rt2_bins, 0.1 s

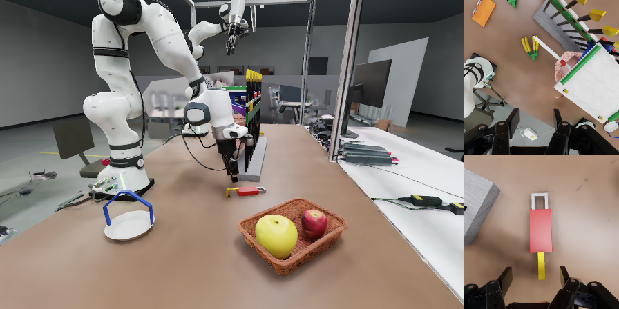R 439 -503 87, 14 7 -99, 43 -90 -1, 70. L 309 311 646, -15 -23 -96, 62 -78 9, 54. Camera 556 -1301 454, -14 94 -32, 99 14 0

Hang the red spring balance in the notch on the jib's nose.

0 128 128 128 128 128 128 51 128 128 128 128 128 128 99
